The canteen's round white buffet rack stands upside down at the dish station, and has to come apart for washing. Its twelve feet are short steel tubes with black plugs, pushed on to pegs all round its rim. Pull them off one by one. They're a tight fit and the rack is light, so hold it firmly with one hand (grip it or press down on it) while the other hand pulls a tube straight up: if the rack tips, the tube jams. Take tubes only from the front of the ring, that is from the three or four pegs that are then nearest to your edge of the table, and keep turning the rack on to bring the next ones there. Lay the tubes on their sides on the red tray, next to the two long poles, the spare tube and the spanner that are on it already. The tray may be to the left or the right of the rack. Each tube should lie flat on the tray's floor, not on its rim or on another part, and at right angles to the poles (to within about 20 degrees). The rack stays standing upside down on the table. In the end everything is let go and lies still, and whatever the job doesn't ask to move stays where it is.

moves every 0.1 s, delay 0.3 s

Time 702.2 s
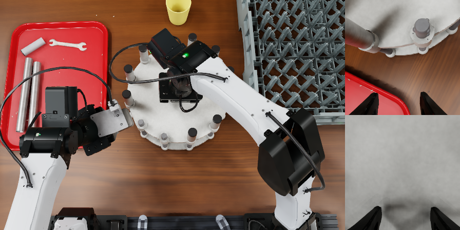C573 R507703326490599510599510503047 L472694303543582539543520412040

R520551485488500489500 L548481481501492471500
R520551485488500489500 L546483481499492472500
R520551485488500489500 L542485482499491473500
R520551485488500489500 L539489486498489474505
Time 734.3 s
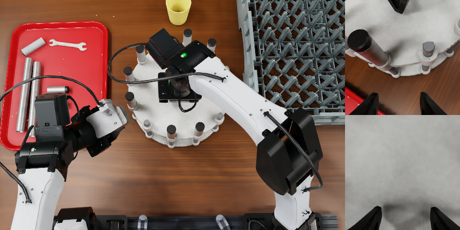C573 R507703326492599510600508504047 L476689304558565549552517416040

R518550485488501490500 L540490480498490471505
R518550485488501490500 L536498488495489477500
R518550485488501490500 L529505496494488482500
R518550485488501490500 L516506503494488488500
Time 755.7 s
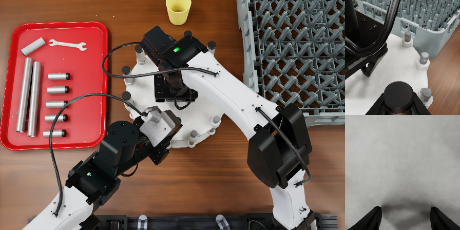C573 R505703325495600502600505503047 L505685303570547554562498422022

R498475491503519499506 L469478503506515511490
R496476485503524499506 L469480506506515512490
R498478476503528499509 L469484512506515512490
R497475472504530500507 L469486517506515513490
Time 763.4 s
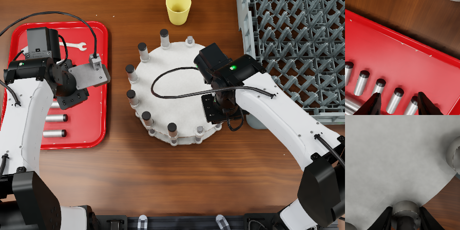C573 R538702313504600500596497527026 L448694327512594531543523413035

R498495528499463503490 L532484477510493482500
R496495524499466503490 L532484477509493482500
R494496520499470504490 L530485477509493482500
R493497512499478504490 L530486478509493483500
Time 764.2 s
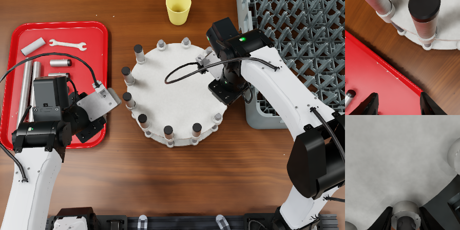C573 R541702326504600500573497569026 L462691312527582550562525425040

R492492504500496504500 L526491480507494482500
R491484504500498503500 L525491481507493482500
R490476502 L523492482507493482500
R482481508500506503500 L521493483506492483500
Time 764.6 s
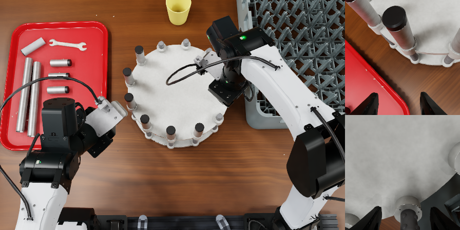C573 R541700326503600500568498573047 L468690306534573560570523432040

R476493511500512503500 L518494485506491484500
R469505507499519503500 L516495488506490484500
R465509503498525502500 L513495490506489485500
R460509500499529502500 L511496492505489485500
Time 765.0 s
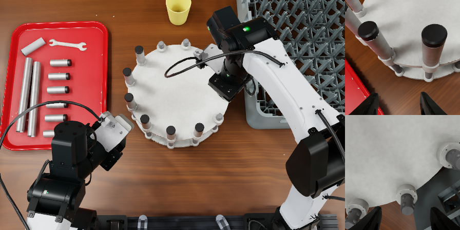C573 R539693328503600501569498572047 L475689301540563566575519436040

R457508499499531502500 L509495494505488485500
R458510497499532502500 L507494497506488485505
R461510496499531502500 L505494498506488485505
R470508496499526502500 L502494500504489488500
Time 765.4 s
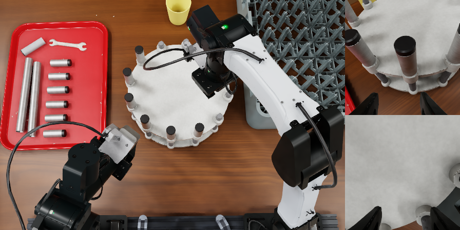C573 R528696329502600500584498554047 L481689297545551574581513442040

R474506497499523502500 L500494501504490489500
R477506497499521502500 L500493502504492490500
R478506497499519502500 L501493501504493490500
R480506496499516501500 L501493500504494491500
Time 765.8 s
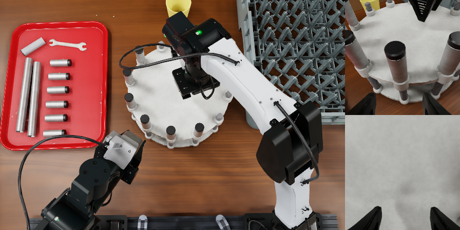C573 R519698328502600500594498535047 L484690296544544579585508448045

R484505497499512501500 L501493499503496493500
R486505498499511501500 L500493500503496494500
R487505498499511501500 L501492500503497494500
R486506498499511501500 L502493500503498494500
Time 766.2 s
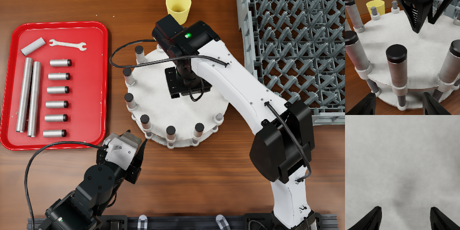C573 R514699327501600500598499519047 L485690296542539582588504453045

R485506497499511501500 L502494499503498494500
R486505497499510501500 L502494499503498494500
R489504498499507501500 L502493499502499494500
R491504499499505501500 L501492499502499495500
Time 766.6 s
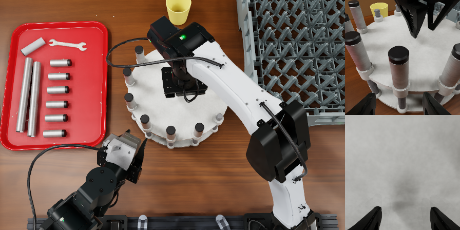C573 R511700327501600500600499509047 L485690297541536584590502456045

R493504499498503501500 L501492499502500495500
R493504499 L501492499502500496500
R493503499 L502495499501500497500
R494503499 L502497499
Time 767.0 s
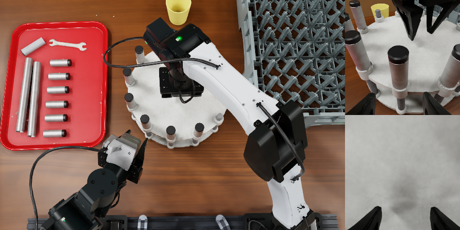C573 R510700326501600500600499504047 L485689297540534585590501457045

R495503499 L501498500
R496502498 L500498500
R497501499
hold
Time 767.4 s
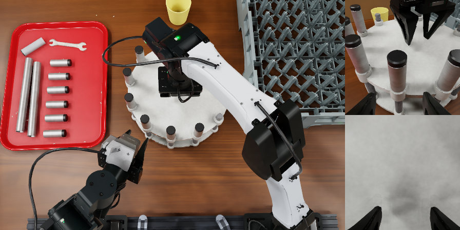C573 R509701326501600499600499503047 L485688296541533585590499457045

hold
hold
hold
R501503500 L505500513
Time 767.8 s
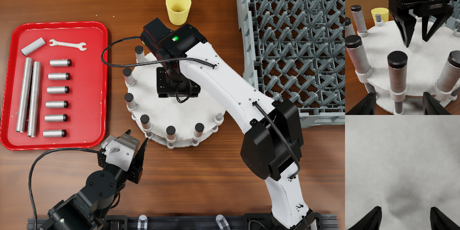C573 R508701326500600499600500502047 L485688296541532585590499457045

R501505500 L510501526
R502508499 L513509530497501503500
R502510498 L515514526496504504500
R503513497 L513505517498505503500
R504514496 L510499511500504502500
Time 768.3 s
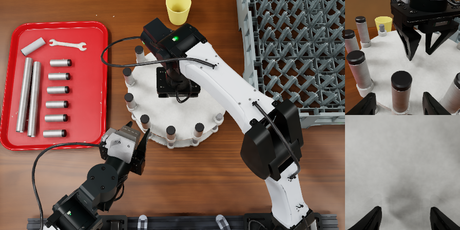C573 R508701326500600499600500502047 L487686302539529587592497460045

R506515495 L507493506501504500486
R506515494 L505489504502503499486
R508521491 L503490502502502499472
R511529488 L503489502502502500478
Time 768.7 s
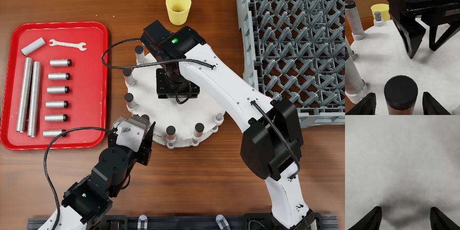C573 R508703326500600499600500502047 L489692308539535585591499459038

R514540485497500497500 L503490502502502500488
R517552481495500495500 L503489502502502500488
R517552481492500493500 L503489502502502500488
R516550483490500491500 L503488502503502500490
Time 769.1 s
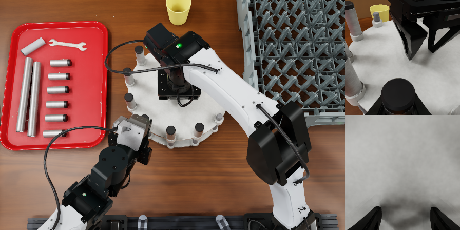C573 R508703326495600506600505503047 L490692308540535585591498458022

R515550483489500490500 L503483504504502498490
R515550483489500490500 L504477505506501497490
R516550483489500490500 L505470506508501496490
R515550483488500490500 L505463507509501495490
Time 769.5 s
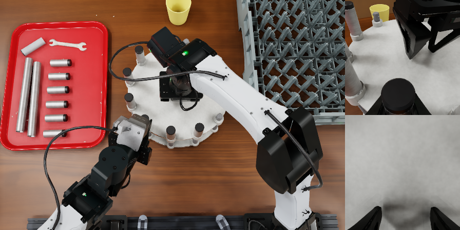C573 R508703326492599509600508503047 L490692308540535585591498458022

R515550483488500491500 L505463508509501495490
R515550483488500491500 L505458508510501494490
R515550483488500490500 L506454507510501494490
R515550483488500490500 L506450507510501494490
R515550483488500491500 L505448508511501493490
R516550484488500491500 L505448509512501493490
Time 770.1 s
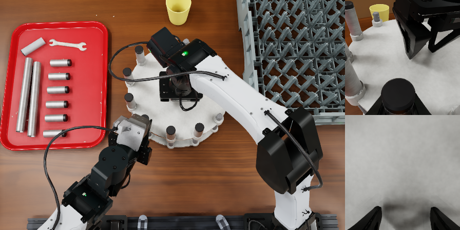C573 R508703326492599510600508503047 L490692308540536585591498458022

R516550484488500491500 L505446508512501493490
R516550484488500490500 L506444508512501493490
R516550484488500490500 L506441508512501492490
R516550484489500490500 L505443508512501492490
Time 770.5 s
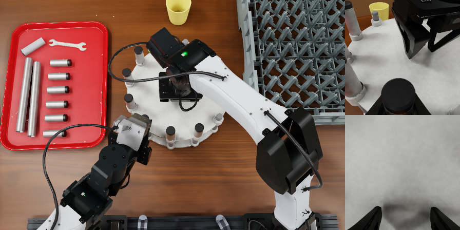C573 R508703326492599510600508503047 L490691307539538584591499458022

R516550484489500490500 L505445508512501492490
R517551484488500490500 L505447508513501492490
R517550484488500490500 L505447508513501492490
R516550484489500490500 L505448508513501492490
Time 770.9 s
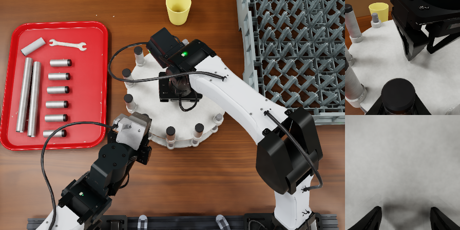C573 R508703326492599510600508503047 L490690307539539583591499458022

R516550484489500490500 L505449508512501492490
R517550484488500490500 L504466505508501495490
R517550484488500490500 L501510500497501503490
R516550484489500490500 L501522499495501505490
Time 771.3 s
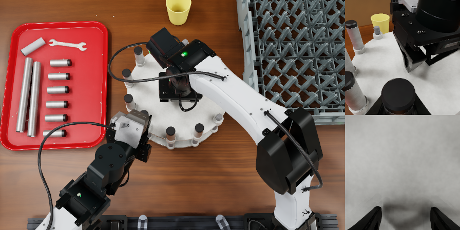C573 R508703326492599510600508503047 L491673309542522588591496458022

R516550484489500490500 L500520499495501504490
R517550484488500490500 L499516498496500503490
R517550484488500490500 L499513498497500502490
R516550484489500490500 L500509499
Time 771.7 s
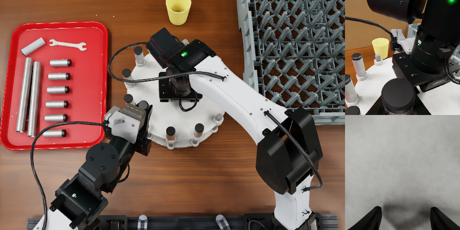C573 R508703326492599510600508503047 L491671310543521588590496457022

R516550484489500490500 L500505499
R517550484488500490500 L500502500
R517550484488500490500
R516550484489500490500
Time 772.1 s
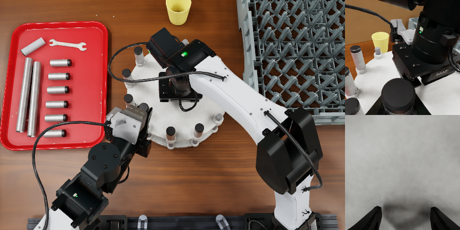C573 R508703326492599510600508503047 L491675309542525587590497457022

R516550484489500490500 L498501499497497498490
R517550484488500490500 L495501499493494495490
R517550484488500490500 L491500500489488491490
R516550484489500490500 L489493502488484487490
R516550484489500490500 L486485505488480484490
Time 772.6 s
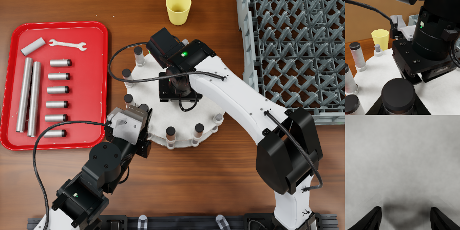C573 R508703326492599510600508503047 L491677309542528587590497458022

R517550484488500490500 L484483506488478482490
R517550484488500490500 L482486506488478482490
R516550484489500490500 L482488506488478482490
R517550484489500490500 L481489506488478482490
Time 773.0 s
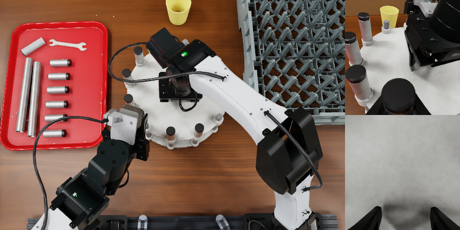C573 R508703326492599510600508503047 L486682307531543585595484474022

R517550484488500490500 L479490507488477482490
R517550484488500490500 L478492507488477482490
R516550484488500490500 L479493506488478482490
R516550484489500490500 L481495505487480482490
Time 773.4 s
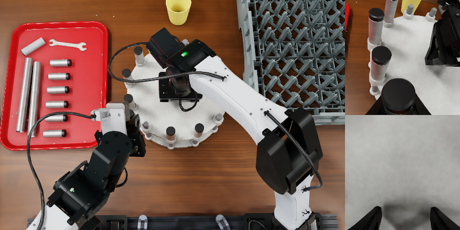C573 R508703326492599510600508503047 L481685307521555581596472494022

R516550484489500490500 L482495505487481482490
R517550484488500490500 L483496506487481482490
R517550484488500490500 L484498506488482482490
R516550484489500490500 L484500505488482482490
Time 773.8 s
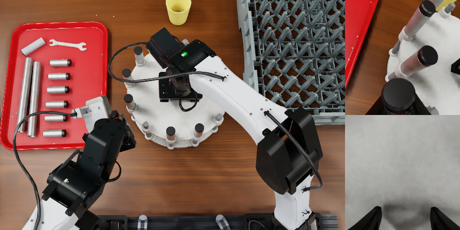C573 R508703326492599510600508503047 L471688307509569572589462525022

R516550484488500490500 L484500505488483483490
R517550484488500490500 L484501506487483484490
R516550484489500490500 L484502506487483484490
R516550484489500490500 L485503507488483484490
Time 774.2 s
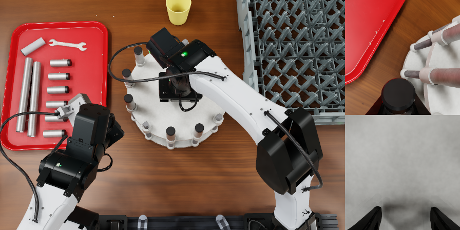C573 R508703326492599510600508503047 L463694307505581559576458550022

R517550484488500490500 L485503507488483485490
R517550484488500490500 L485504507488483485490
R517550484488500490500 L484505508488483485490
R516550484489500490500 L485507508488483486490
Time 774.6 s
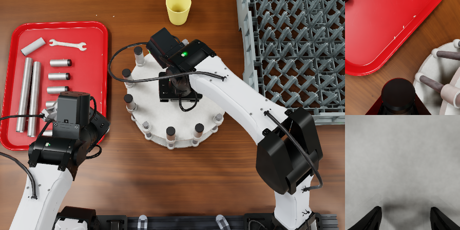C573 R508703326492599510600508503047 L456699306505590543558462572022

R516550484489500490500 L485508509487483486490
R517551484488500490500 L486509508487482487490
R517550484488500490500 L486510509487482487490
R516550484488500490500 L487511509487482487490
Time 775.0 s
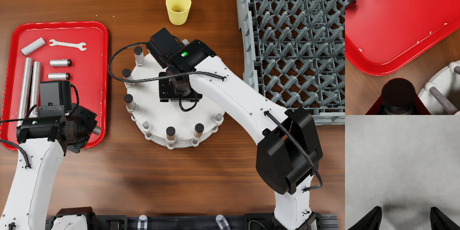C573 R508703326492599510600508503047 L450704306510595529541469586022

R516550484488500490500 L487512509487482488490
R516550485489500490500 L489514509487481488490
R516550485489500490500 L490515509487481488490
R517550484488500490500 L492517508488483490490
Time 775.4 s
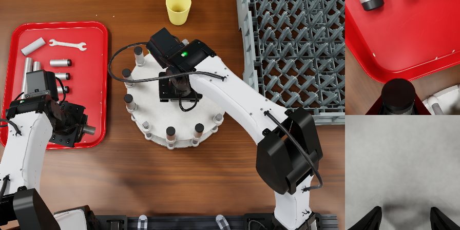C573 R508703326492599510600508503047 L445711306519597512519484597022

R517550484488500490500 L494516508491485492490
R516550484489500490500 L496509508495489494490
R516550484489500490500 L497507509498493496490
R517550484488500490500 L497507511501495498490
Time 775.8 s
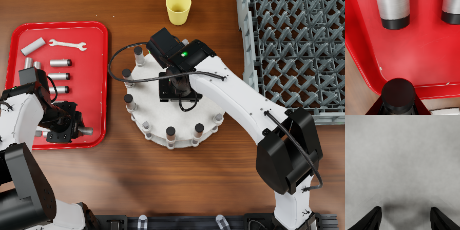C573 R508703326492599510600508503047 L442719306528596500503499600022

R517550484488500490500 L497508510501496499490
R516550484488500490500 L497508508501497500490
R516550484489500490500 L498508504500497500490
R516550485489500490500 L499509503
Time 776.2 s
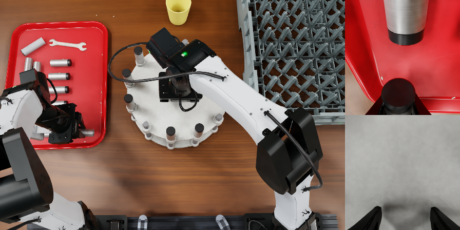C573 R507703326492599510600508503047 L442722306531595498499502600022

R517550484488500490500 L500510500499497499490
R517550484488500490500 L500511499499497499490
R516550484488500490500 L500508499499497499490
R516550484488500490500 L500504500
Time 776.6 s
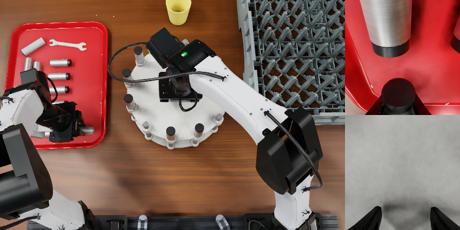C573 R507703326492599510600508503047 L442724308531595500499500600022

R516550484489500490500 L499503500
R516550484489500490500 L499502501
R517550484488500490500 L499502501
R517550484488500490500 L499502501
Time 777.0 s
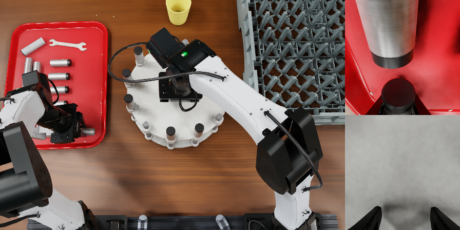C573 R507703326492599510600508503047 L442726307531595500498501600022

R516550484488500490500 L499502501
R516550484488500490500
R516550484489500490500
R516550484489500490500
R517550484488500490500
R517550484488500490500 L500500500500501500514
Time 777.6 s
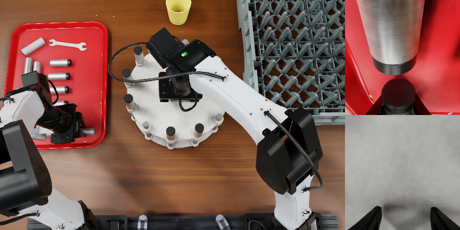C573 R507703326492599510600508503047 L442726307531595500496501600022

R516550484489500490500 L500499500500501500515
R516550484489500490500 L497483507507501503511
R517550484488500490500 L495467514514501505500
R517550484488500490500 L502455512518505508500
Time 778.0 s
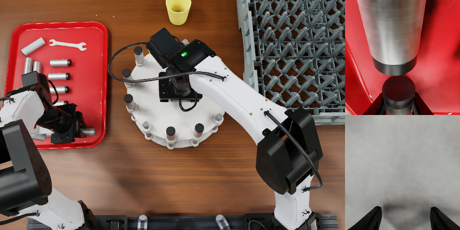C573 R507703326492599510600508503047 L442726307531595500496502600035

R516550484489500490500 L511452505518509509500
R516550484488500490500 L519458495516513510500
R517550484488500490500 L522464488514517512500
R516550484489500490500 L522467484514518514500
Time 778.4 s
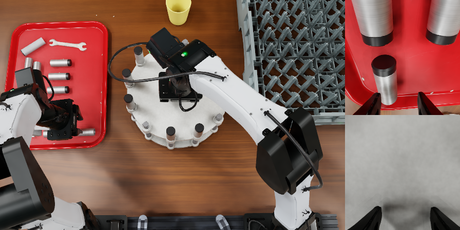C573 R507703326492599510600508503047 L442715312526595515498485599035

R516550484488500490500 L520469484515519516500
R517550484488500490500 L520471483515518516500
R516550484488500490500 L519473482514518516500
R516550484489500490500 L518476480514518517500
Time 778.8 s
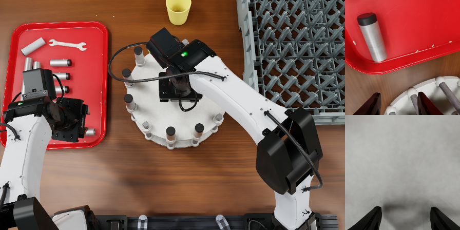C573 R507703326492599510600508503047 L450704310522594527514470594035

R516550484489500490500 L517477481515517517500
R517550484488500490500 L516479480515517518500
R517550484488500490500 L516480481515516518500
R516550484489500490500 L515482481516515518500
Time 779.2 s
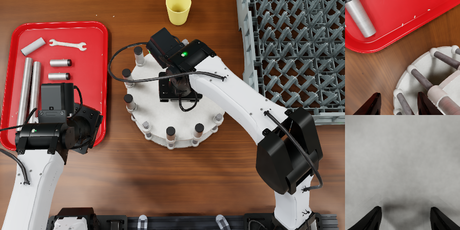C573 R507703326492599510600508503047 L459695305517590539536457583035

R516550484489500490500 L513483482516514518500
R517550484488500490500 L511484483517513518505
R517551484488500490500 L511485485517512517505
R516550484488500490500 L510486487518511517500
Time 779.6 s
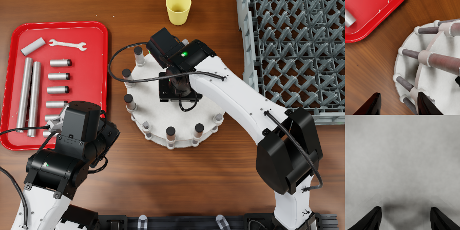C573 R507703326492599510600508503047 L468687299515584552559450563035

R517550484488500490500 L509487488518510517500
R516550484489500490500 L508488490519509517500
R516550484488500490500 L507487493521509516500
R517550484488500490500 L507489495521509516500
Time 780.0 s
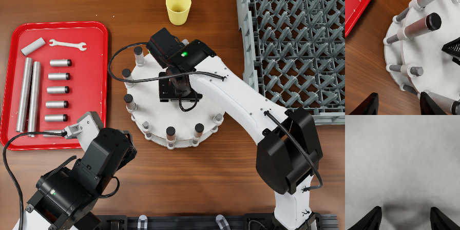C573 R507703326492599510600508503047 L479682292518575564579450536040

R517550484488500490500 L508488497522509515500
R516550484489500490500 L510488499523510514500
R516550484489500490500 L511490501523511514500
R517551484488500490500 L510493503523512516500
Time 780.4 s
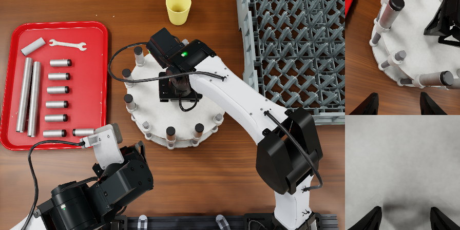C573 R507703326492599510600508503047 L485680287521566572589457513040

R517551484488500490500 L510496503523513517500
R517550484488500490500 L510500505523514519500
R517550484488500490500 L510502506523515520500
R516550484488500490500 L509505508522516521505
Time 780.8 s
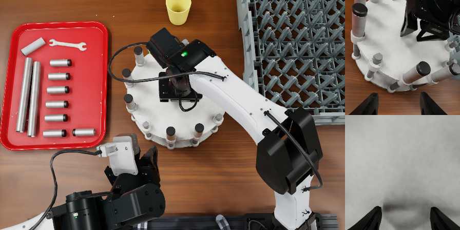C573 R507703326492599510600508503047 L492678287527554580592462494040

R516550484488500490500 L509509509522517523505
R516550484489500490500 L509514512520516523500
R516550484489500490500 L509520514517515523500
R517550484488500490500 L505517509512512520500
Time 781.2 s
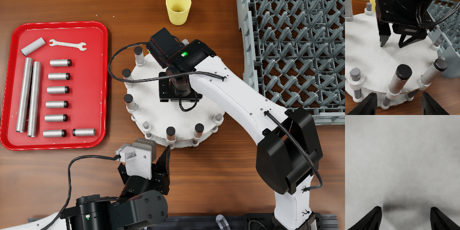C573 R507703326492599510600508503047 L500680289537537585592476471045

R517550484488500490500 L505519507506509517500
R516550484488500490500 L506515508504506510500
R516550484488500490500 L506514509502504506500
R516550484488500490500 L504515507501503506500
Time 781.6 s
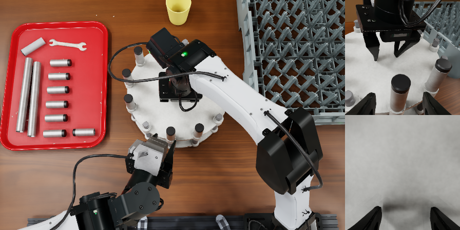C573 R507703326492599510600508503047 L502684294541531586591493459045

R516550484489500490500 L503512505501503505500
R516550484489500490500 L502507503501502503500
R517550484488500490500 L501506503501502503500
R517550484488500490500 L501506504
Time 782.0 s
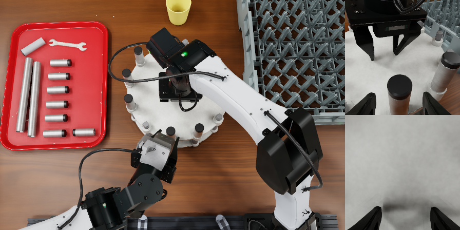C573 R507703326492599510600508503047 L504688297541532585591497458045

R517550484488500490500 L501507505
R516550484488500490500 L502508505501501503500
R516550484489500490500 L501505502
R517550484488500490500 L499503500
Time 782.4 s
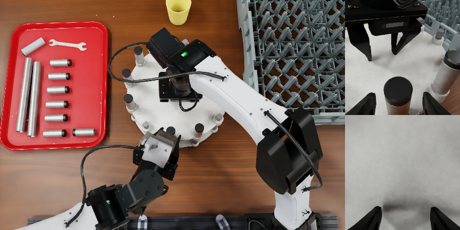C573 R507703326492599510600508503047 L505690299541532585590497457045

R517550484488500490500
R516550484488500490500 L498500500
R516550484489500490500 L498500500
R516550484488500490500 L498500499
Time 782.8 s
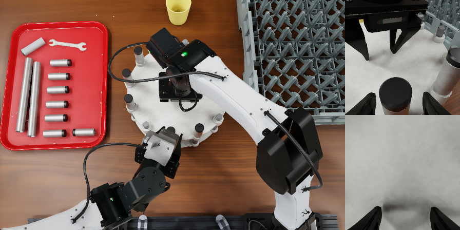C573 R507703326492599510600508503047 L506691300541533585590498457045

R517550484488500490500
R516550484488500490500 L499498500
R516550484488500490500 L500498500
R516550484488500490500 L500498500
